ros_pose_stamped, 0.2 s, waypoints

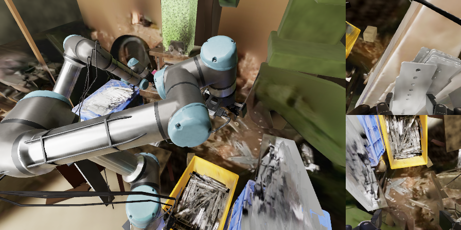R 378 -371 413, 48 0 -88, 0 100 0, 87. L 767 316 33, 48 -44 -76, 70 72 3, 55. Camera -107 -520 831, 57 46 -68, 63 -78 0
right_pose: {position: {x: 0.3778, y: -0.3713, z: 0.4127}, orientation: {x: -0.002, y: 0.969, z: 0.001, w: 0.246}}
right_gripper: {position: 0.0875}
left_pose: {position: {x: 0.7667, y: 0.3158, z: 0.0330}, orientation: {x: 0.358, y: 0.868, z: -0.118, w: 0.324}}
left_gripper: {position: 0.0551}

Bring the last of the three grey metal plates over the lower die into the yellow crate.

right_gripper: {position: 0.0876}
left_pose: {position: {x: 0.7673, y: 0.3164, z: 0.0315}, orientation: {x: 0.359, y: 0.867, z: -0.118, w: 0.325}}
left_gripper: {position: 0.0653}
